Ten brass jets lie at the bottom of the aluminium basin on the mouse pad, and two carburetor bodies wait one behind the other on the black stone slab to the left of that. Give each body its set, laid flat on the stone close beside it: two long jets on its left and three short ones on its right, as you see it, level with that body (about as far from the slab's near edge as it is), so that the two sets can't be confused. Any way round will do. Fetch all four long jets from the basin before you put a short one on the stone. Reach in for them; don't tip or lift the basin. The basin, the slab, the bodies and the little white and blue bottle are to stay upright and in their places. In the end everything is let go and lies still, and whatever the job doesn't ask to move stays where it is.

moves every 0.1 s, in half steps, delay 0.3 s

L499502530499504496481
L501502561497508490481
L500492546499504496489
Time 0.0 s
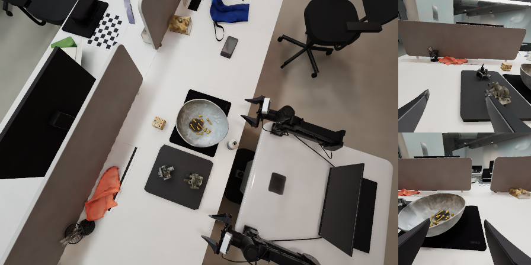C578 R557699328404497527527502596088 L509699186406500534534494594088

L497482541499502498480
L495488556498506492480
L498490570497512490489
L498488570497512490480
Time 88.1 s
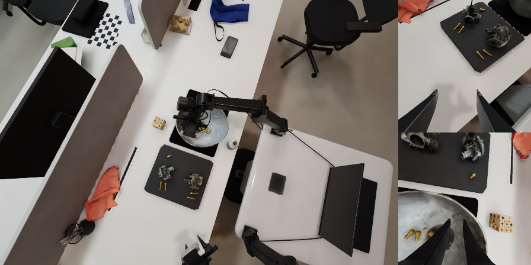C578 R484708296469583453405475519021 L495703171460575553581502559060

R542518539513474496500
R532538527510476492500
R530558520511472490500
R528562520511476488500
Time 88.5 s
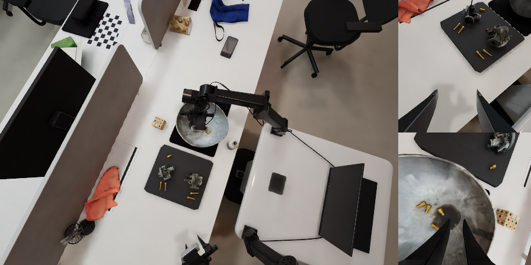C578 R493710304478588457404474496021 L495703171460575553581502559060

R519560513508480485500
R514558504505484484500
R517554501504488480500
R516544499503490482500
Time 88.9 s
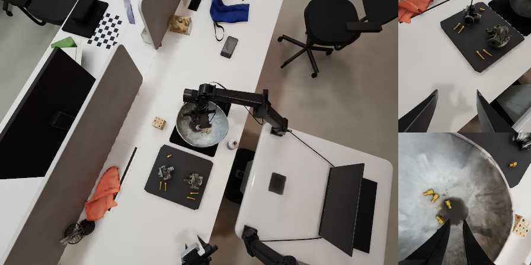C578 R497718309487591461405477478021 L495703171460575553581502559060

R514532498501492485500
R514528498500496487500
R515528495500498487500
R513528496499498490500
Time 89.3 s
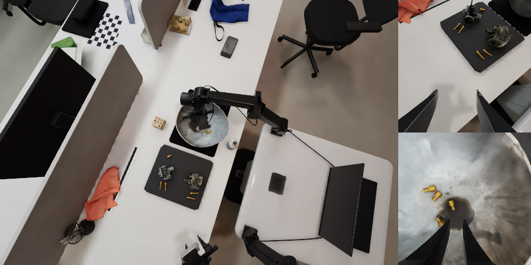C578 R497725310495593463406484471021 L495703171460575553581502559060

R514530498499498490500
R512528498499500490500
R512528498501500489500
R512522498499500490500
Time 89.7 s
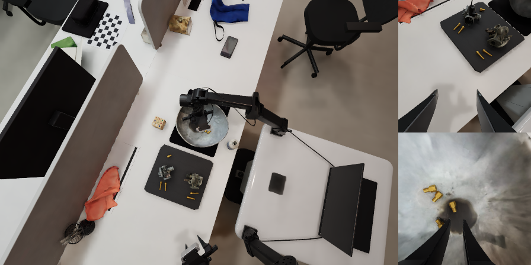C578 R498728309498593464406486469021 L495703171460575553581502559060

R511516496499500490500
R510512497499500492500
R511510496499500492500
R514512498499500492500
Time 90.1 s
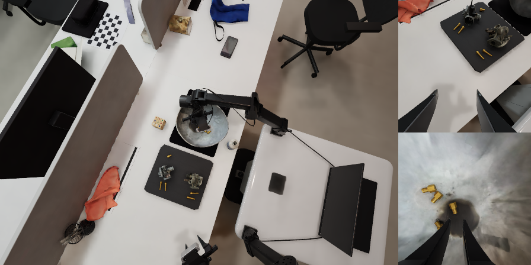C578 R498730309500593464406488469021 L495703171460575553581502559060

R512512498499500492500
R510510499500500494500
R506504498
hold
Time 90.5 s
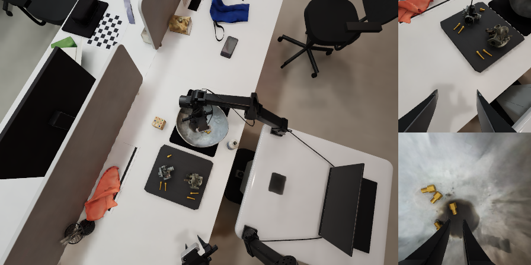C578 R498731309501593464406489469021 L495703171460575553581502559060

hold
hold
hold
R506514494499500498506
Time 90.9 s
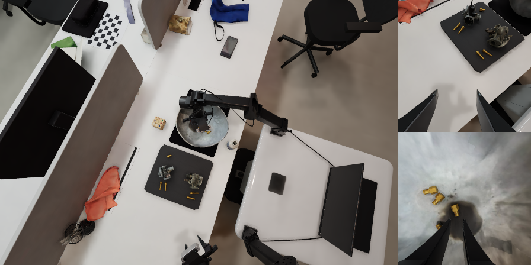C578 R499732309503593464406490468021 L495703171460575553581502559060

R513524487500500500506
R508522487
R496512489500500506500
R492510494
R494510496
R494508494
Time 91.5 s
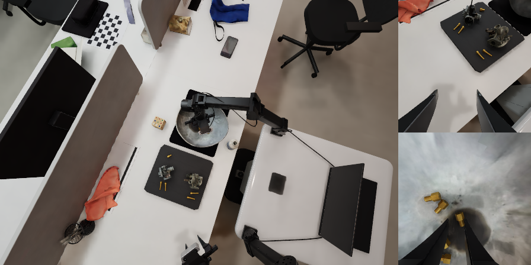C578 R502737307505593463405493468026 L495703171460575553581502559060

R496508493
R496506493
R494504496
R496506495
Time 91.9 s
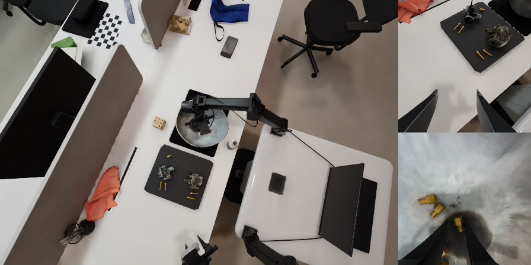C578 R502740306504593464405492468026 L495703171460575553581502559060

R496506495
R496506493499500503473
R496506495498500501473
R494506496499500503484
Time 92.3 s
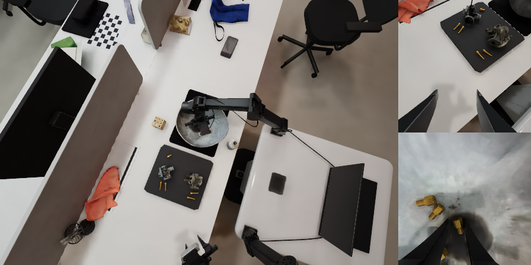C578 R502740306504593464405492469026 L495703171460575553581502559060

R494506496499500503484
R494506496499500503484
R494506496
R494506496
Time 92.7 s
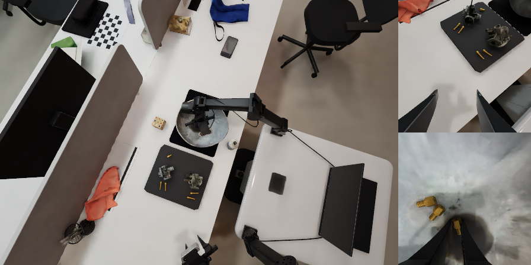C578 R502740306504593464405492469016 L495703171460575553581502559060

R494506496
R494506496
R494506496
R492480494
R491454492499502503490
R487418485494512506490
R484396478490522509490
R473382462483530514490
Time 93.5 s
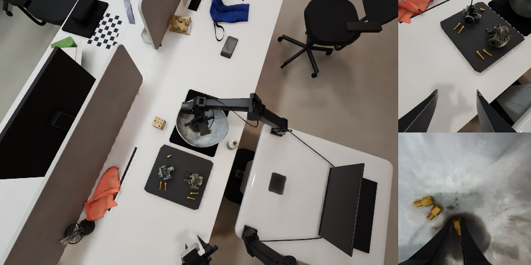C578 R501740305503593464405491469016 L495703171460575553581502559060

R467384452480534515490
R465414444480532511490
R461438443482530508490
R462456449484526507490
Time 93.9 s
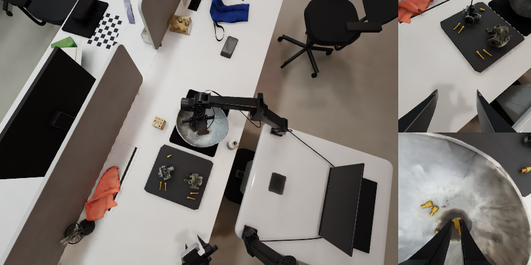C578 R497721301491591459403483483016 L495703171460575553581502559060

R455472447483528506490
R448482443483530506490
R450486445483526506490
R450490443483526506490
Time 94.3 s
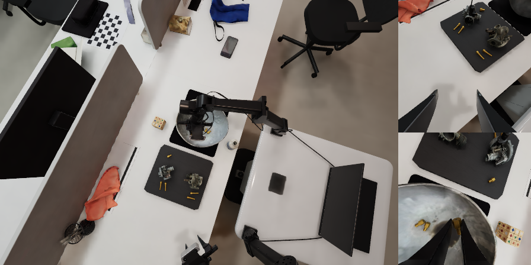C578 R490711291479586454403478502016 L495703171460575553581502559060

R446492444484528507490
R449492445485526507490
R449508447487526506490
R448522452489528506490
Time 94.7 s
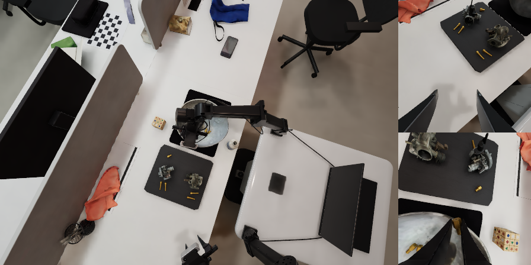C578 R483710283471583451404477517016 L495703171460575553581502559060

R447526454490528508490
R453538460491526505490
R458548469492526502490
R460556473492526501490
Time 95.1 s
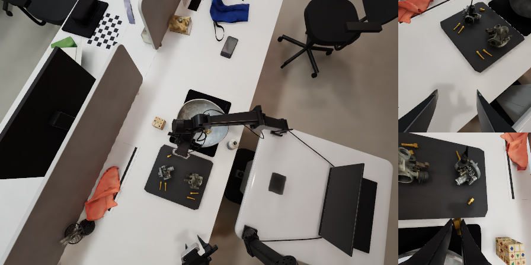C578 R474714271461578451409477536016 L495703171460575553581502559060

R472530484494518502490
R472522486497512503490
R470520486497512505490
R472528484499510503490
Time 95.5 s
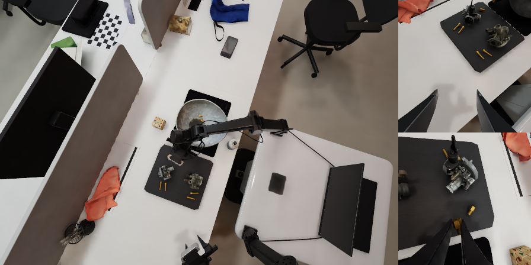C578 R469725265456577454415481549016 L495703171460575553581502559060

R478522484499508503490
R480508492497506505490
R479502494498506507490
R479502494498504507490
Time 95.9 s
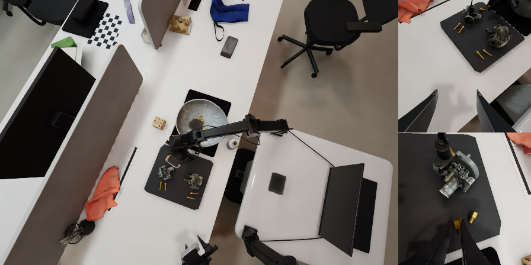C578 R466731262454578456418482554016 L495703171460575553581502559060

R483506493
R483502493
R481498494
R484498495
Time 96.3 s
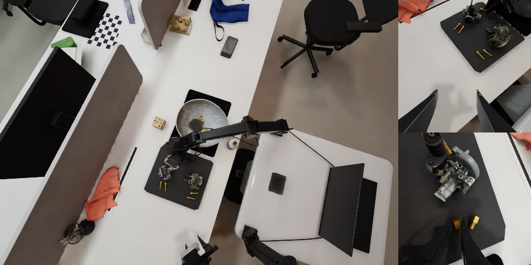C578 R465735261453577457419482556016 L495703171460575553581502559060

R485496494
R485494494
R487490498499502504514
R489488499499502504507
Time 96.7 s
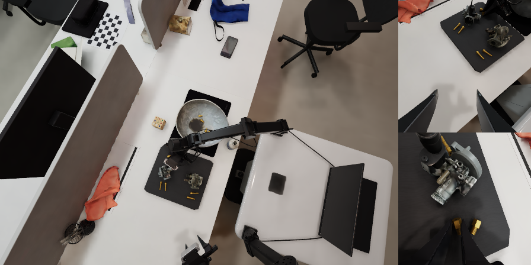C578 R464737260453577457419482557016 L495703171460575553581502559060

R492490501499500504505
R492492501
R492492501
R494492500
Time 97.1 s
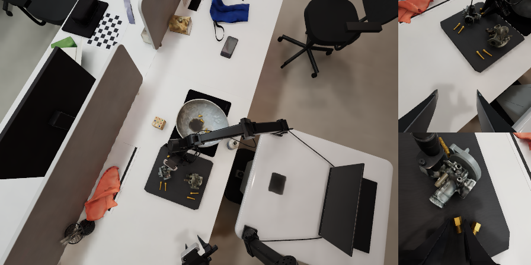C578 R463737259453577457420482557024 L495703171460575553581502559060

R494494502
R496496501
R498496501
hold
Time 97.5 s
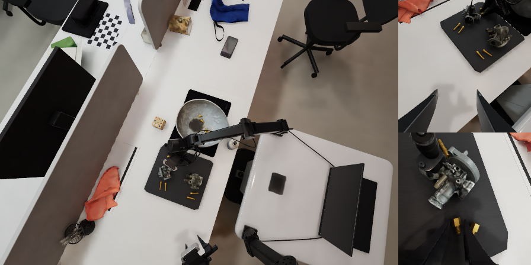C578 R462737259452576457420481557023 L495703171460575553581502559060

hold
R506478506500504500500
R513456513500506500500
R521424525501522497500
R525404532501536496500
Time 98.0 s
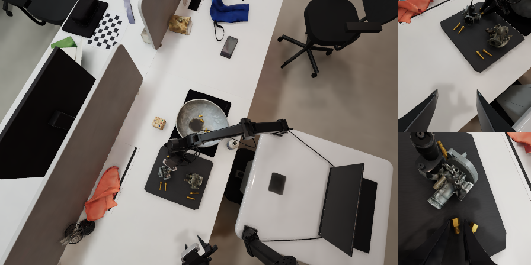C578 R462736259452576457420481557023 L495703171460575553581502559060

R530412534500544494500
R531426532499544492500
R533444538499544492500
R536452541499546492500
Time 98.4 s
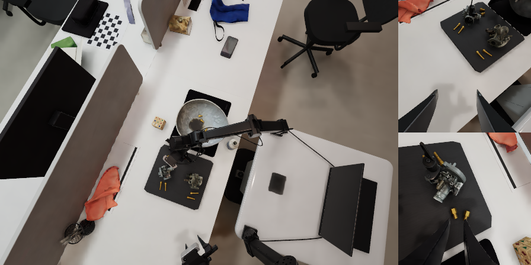C578 R465723264446577465429481567023 L495703171460575553581502559060

R538464546499546492500
R541474548499546492500
R544488551499546492500
R543492553498546492500
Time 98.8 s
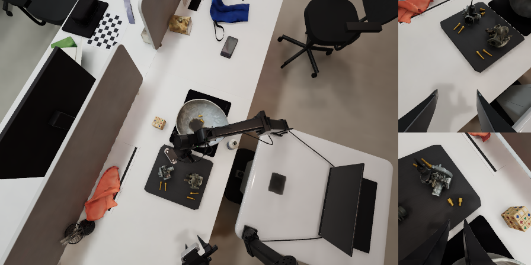C578 R471712271442579480448484584023 L495703171460575553581502559060

R542496552498546494500
R540498552498546494500
R541498554498546494500
R541498554498546494500
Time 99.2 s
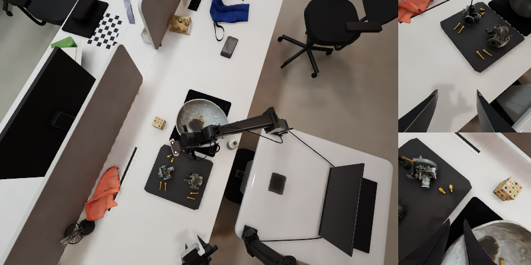C578 R479710280443582494472487595023 L495703171460575553581502559060

R541498556498548494500
R543498553496548495500
R545500555496548495500
R546500557498546494500
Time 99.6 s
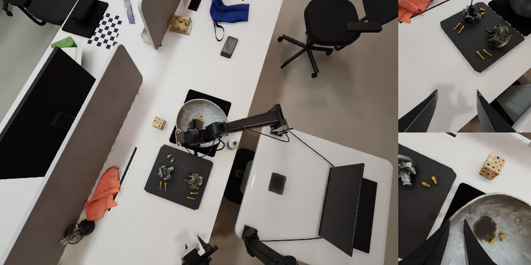C578 R486710287445584506494489599023 L495703171460575553581502559060

R546504559498546494500
R549506560498546494500
R548516558496546495500
R548524558497546497500
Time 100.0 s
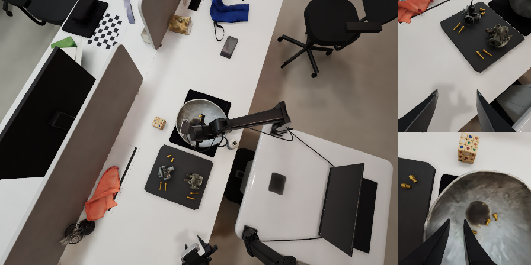C578 R494710297453586520524491597023 L495703171460575553581502559060

R542542552499546496500
R536550545499544496500
R523538531499532498500
R515538527500526500500
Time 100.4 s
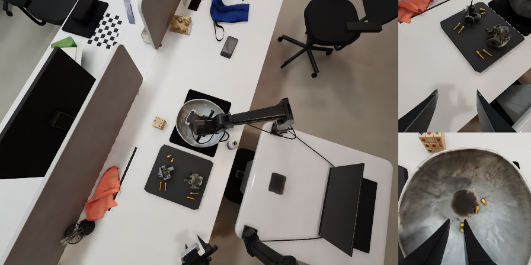C578 R503714307463588528549493587023 L495703171460575553581502559060

R511540522502522499500
R512542523502520499500
R511534520502516499500
R508524518502512499500
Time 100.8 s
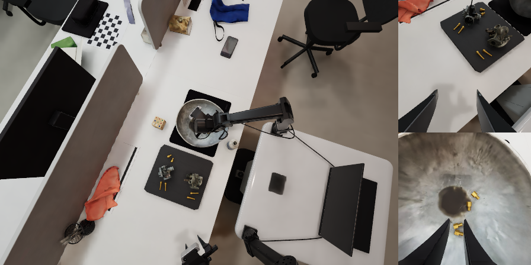C578 R507722311469590532565495576023 L495703171460575553581502559060

R507520515504508499500
R506520513504506499500
R506518513504504499500
R504518513504504499500
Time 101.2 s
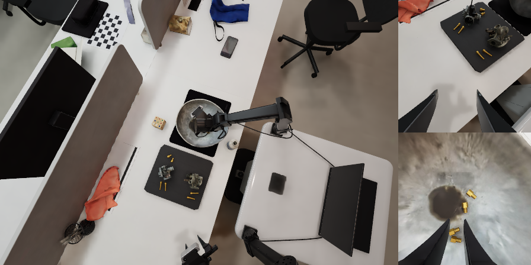C578 R508728314472590533570496571023 L495703171460575553581502559060

R504518513504504499500
R506518513505504496500
R508512510
R507506508
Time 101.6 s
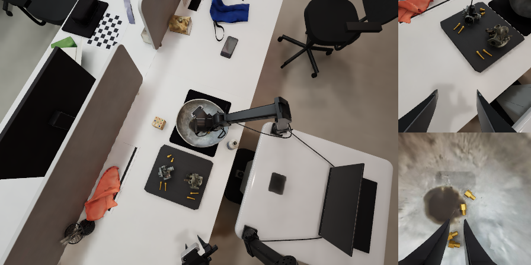C578 R508730315472590534572496570023 L495703171460575553581502559060

R507502508
R507504508
R507504508
R507502508
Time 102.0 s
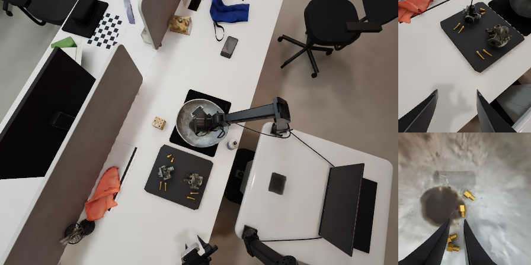C578 R509732315473590534572496569023 L495703171460575553581502559060

R504502507
R503502503
R503502501
hold
hold
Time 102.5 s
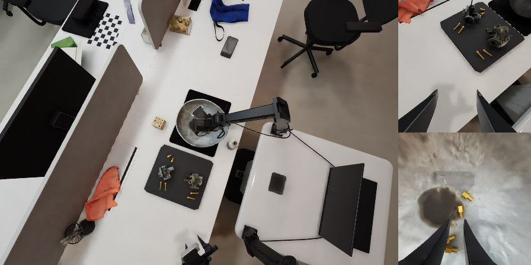C578 R509732316473589536572494569023 L495703171460575553581502559060

hold
R497512509500504500500
R492524515498510501500
R491524518499510503500
R489518512499506503500
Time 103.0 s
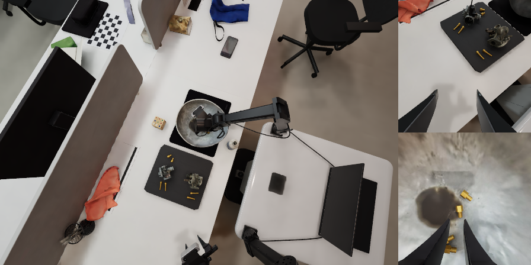C578 R509733316474590536573493568023 L495703171460575553581502559060

R490516508
R494516506
R493512504
R495514504
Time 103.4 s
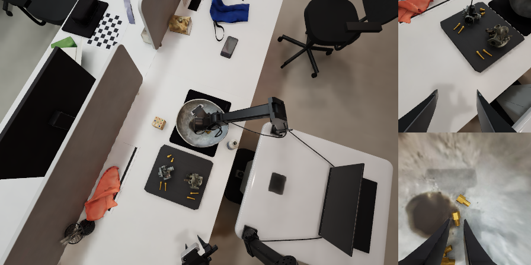C578 R509736319476590537576493565023 L495703171460575553581502559060

R495514504
R495512504
R496508501
R496508501
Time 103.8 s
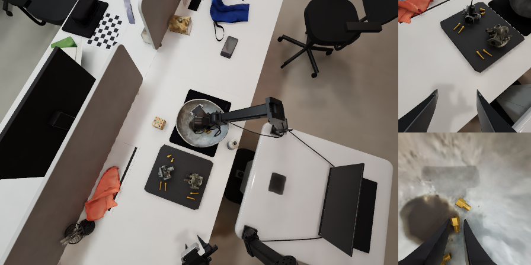C578 R508739320476590537576494564023 L495703171460575553581502559060

R498508501500498500476
R500506500500498500476
R502506499500500500485
R502506499499500498485
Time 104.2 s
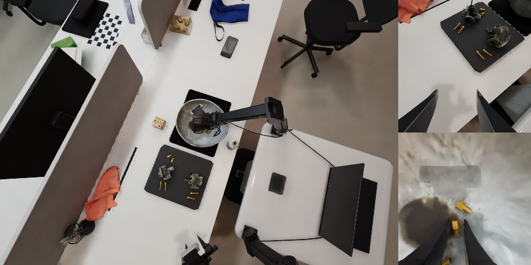C578 R507740321475589537576494564019 L495703171460575553581502559060

R502506499499500498485
R502506499
R502506499
R502506499
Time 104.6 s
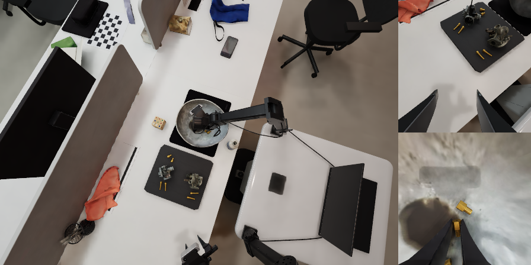C578 R507740321475589538576494564015 L495703171460575553581502559060

R502506499
R502506499
R502480493497496499490
R501454489500494500490
R495422478500480500490
R484394470502468506490
R479396463502458506490
R481408462504456505490
R481422460503456503490
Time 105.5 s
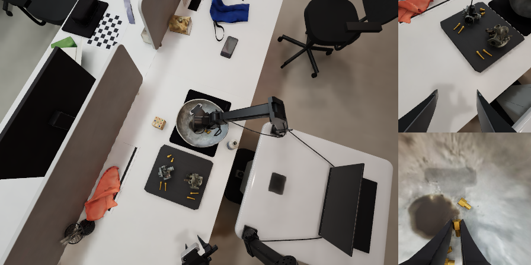C578 R507733319474590536572493569015 L495703171460575553581502559060

R478426457504456505490
R474438452504456505490
R472448446502456506490
R468462441502456506490
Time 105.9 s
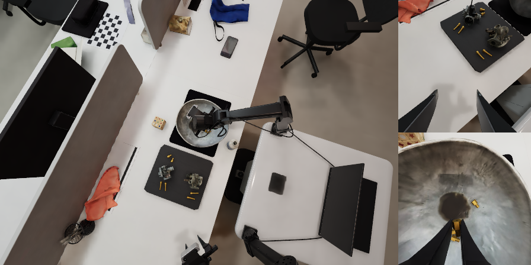C578 R503718313464588530552493585015 L495703171460575553581502559060

R466474440502456506490
R465484438500454506490
R463484438501454508490
R461482439501456510490
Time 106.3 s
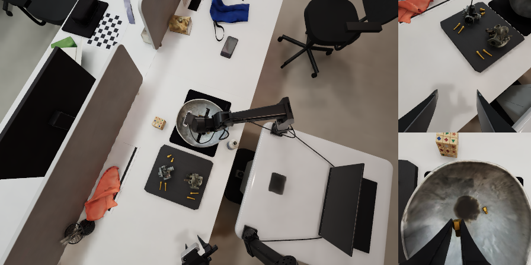C578 R498711306456587522531492595015 L495703171460575553581502559060

R461482439499456511490
R463484438499456509490
R463482438499456509490
R463484436499454509490
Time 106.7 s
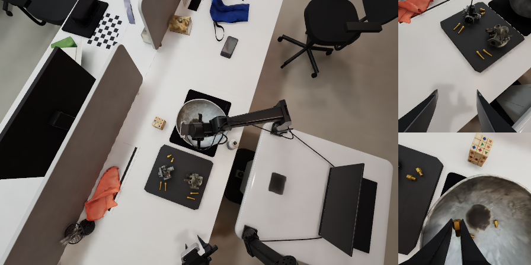C578 R492711294450586508501491600015 L495703171460575553581502559060

R464484434499454509490
R464486434499454509490
R466488433497454509490
R468498435496454508490
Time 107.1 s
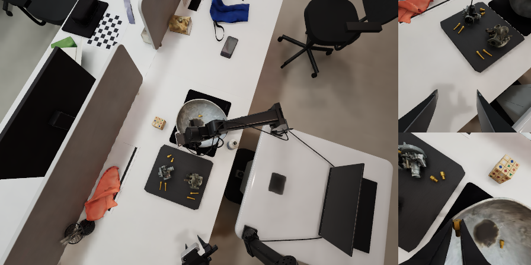C578 R485711284448585495476491597015 L495703171460575553581502559060

R469506437498454507490
R474522439498454507490
R477532442496454508490
R477542449495456510490
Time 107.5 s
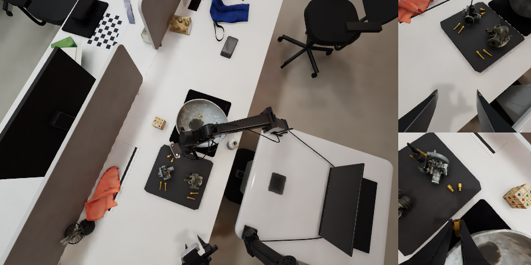C578 R478713274448583480451490587015 L495703171460575553581502559060

R474542452495458510490
R480524464495470510490
R482520470496476508490
R480512471494478508490
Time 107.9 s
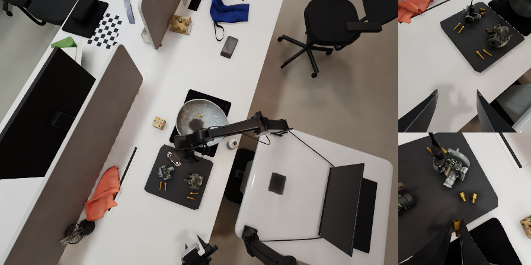C578 R474723266455583467431490571015 L495703171460575553581502559060

R482518470494480506490
R487514473496482506490
R489498480496488506490
R491494480496492506490
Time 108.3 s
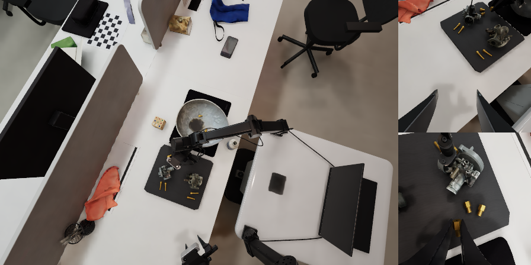C578 R471731261459582461421490561015 L495703171460575553581502559060

R491494480495494504490
R491496480495494504490
R493496479495494504490
R493494479495496504490
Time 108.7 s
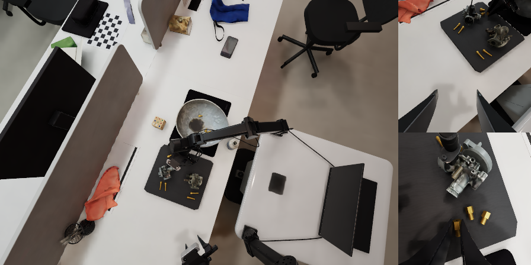C578 R470735260460582458419489557015 L495703171460575553581502559060

R494492481495496504490
R494488481496496506490
R494488483496496506490
R494488483495496504514
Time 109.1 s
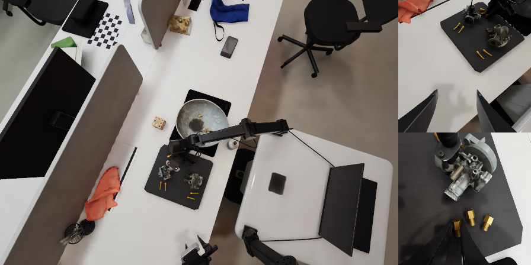C578 R469738258461582458418489556014 L495703171460575553581502559060

R496486487495498504507
R500486487497498503505
R503488489
R501488489
